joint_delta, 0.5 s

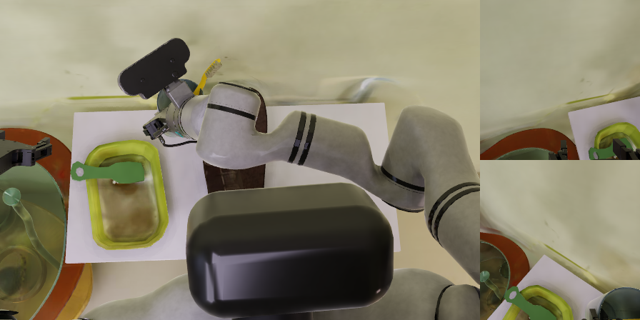R joints 64 129 -122 -69 -156 -70 219, 365 117 190, 37 31 -87, 56 -83 -6, 5. L joints 1 -119 57 117 142 97 -149, 325 324 234, 54 -15 -83, -25 -97 1, 64. Camera 5 27 1127, 28 -2 -96, -9 -100 0

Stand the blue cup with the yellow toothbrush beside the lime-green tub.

R655507192784710813653495
